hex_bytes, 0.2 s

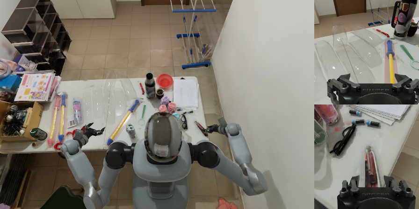R 392 1352 506, -39 85 36, 85 17 51, 57. L -457 1213 488, 29 58 76, 93 0 -36, 102. Camera 1410, -1 88 48, 100 1 0

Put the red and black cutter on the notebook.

7FF805808800800800727800800800800800800000
